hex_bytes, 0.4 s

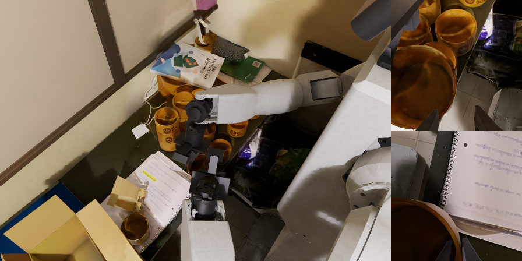R -22 830 457, -16 92 -36, -91 1 41, 8. L 50 782 392, 17 68 71, 97 0 -23, 27. Camera 974, 0 82 58, 100 0 0

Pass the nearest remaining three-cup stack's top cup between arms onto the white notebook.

7F9803806800800800FFF800800800800800800AFB
